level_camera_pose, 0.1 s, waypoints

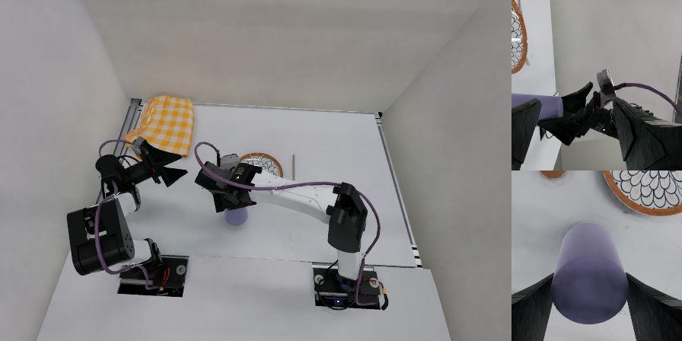R -51 774 368, -9 87 48, 98 -2 22, 69. L -222 695 458, 84 0 55, 0 -100 1, 79. Camera 914, 2 85 53, 100 -2 0
R487694342491587548598498522069 L445674365584500555500400501079

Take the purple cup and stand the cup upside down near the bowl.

R487694342490587548598499521048 L445674365583500555500400501080
